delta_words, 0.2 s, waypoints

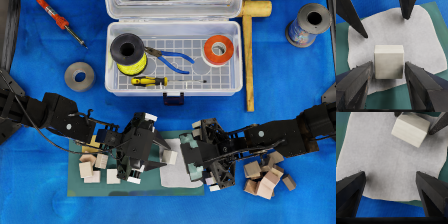R 56 765 41, -52 85 -14, -25 0 97, 52. L -12 753 51, 77 60 -20, -25 0 -97, 29. Camera 785, -1 98 20, 100 1 0

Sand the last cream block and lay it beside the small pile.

R right 4 down 4 near 1 tipright 1 open 1 L left 1 down 5 near 22 cw 3 tipleft 1 close 29
